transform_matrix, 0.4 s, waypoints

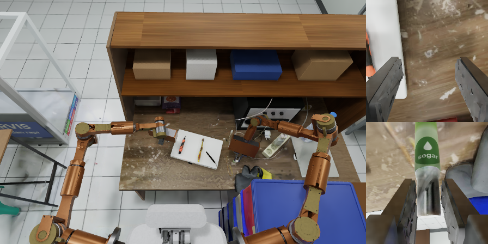R 428 -357 94, -40 17 -90, -34 -94 -3, 15. L 533 76 149, 9 -3 -100, 29 96 0, 34. Camera -6 -6 1338, 48 -2 -88, -1 -100 2
right matrix: 0.850 -0.338 -0.403 0.428 -0.293 -0.941 0.170 -0.357 -0.437 -0.026 -0.899 0.094; gripper: 0.015
left matrix: -0.951 0.294 0.094 0.533 0.293 0.956 -0.029 0.076 -0.098 0.000 -0.995 0.149; gripper: 0.034

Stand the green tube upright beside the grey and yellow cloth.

right matrix: 0.784 -0.387 -0.485 0.422 -0.323 -0.922 0.214 -0.349 -0.530 -0.011 -0.848 0.090; gripper: 0.000
left matrix: -0.948 0.306 0.089 0.531 0.305 0.952 -0.030 0.077 -0.094 -0.002 -0.996 0.145; gripper: 0.032
